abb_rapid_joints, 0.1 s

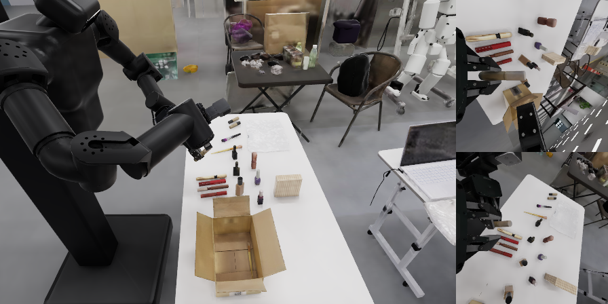R joints -65 -42 74 -103 -123 51 -40, 414 -22 255, 16 47 -87, 51 -79 -33, 33. L joints -17 46 -62 -116 81 3 29, 379 10 168, 62 -58 -53, -25 -79 56, 18. Camera 492 -793 860, 0 77 -64, 100 -1 0
T_ROB_R: MoveAbsJ [-65.4,-41.6,74.2,-102.8,-122.9,50.7,-39.6], vmax, fine, tool0;
T_ROB_R: g_MoveTo 32.6;
T_ROB_L: MoveAbsJ [-16.8,45.5,-62.3,-115.7,80.7,2.8,29.4], vmax, fine, tool0;
T_ROB_L: g_MoveTo 17.7;

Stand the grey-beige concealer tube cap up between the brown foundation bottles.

T_ROB_R: g_MoveTo 33.8;
T_ROB_L: MoveAbsJ [-17.4,45.3,-62.9,-115.5,79.1,3.4,27.9], vmax, fine, tool0;
T_ROB_L: g_MoveTo 0.0;
